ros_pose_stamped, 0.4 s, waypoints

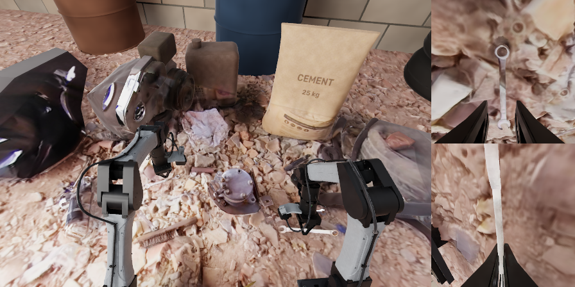R 191 -281 29, -54 5 -84, 83 -13 -54, 5. L 453 249 71, -2 0 -100, -96 -29 2, 31. Camera -51 41 850, 64 -2 -77, -5 -100 -2
right_pose: {position: {x: 0.1914, y: -0.2813, z: 0.0287}, orientation: {x: -0.726, y: -0.627, z: 0.196, w: 0.203}}
right_gripper: {position: 0.0054}
left_pose: {position: {x: 0.4533, y: 0.2494, z: 0.0714}, orientation: {x: 0.804, y: -0.594, z: -0.008, w: 0.004}}
left_gripper: {position: 0.0308}

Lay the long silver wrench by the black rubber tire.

right_pose: {position: {x: 0.1917, y: -0.2808, z: 0.0288}, orientation: {x: -0.726, y: -0.626, z: 0.197, w: 0.206}}
right_gripper: {position: 0.0000}
left_pose: {position: {x: 0.4552, y: 0.2488, z: 0.0732}, orientation: {x: 0.804, y: -0.594, z: -0.003, w: 0.002}}
left_gripper: {position: 0.0304}
